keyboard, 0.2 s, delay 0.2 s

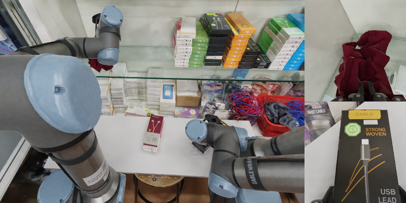R 263 750 403, 39 85 35, 66 0 -75, 88. L -286 457 761, -46 73 51, 88 32 34, 10. Camera 773, -1 75 66, 100 2 0

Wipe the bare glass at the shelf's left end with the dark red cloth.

L> d11 s1 e2 x10
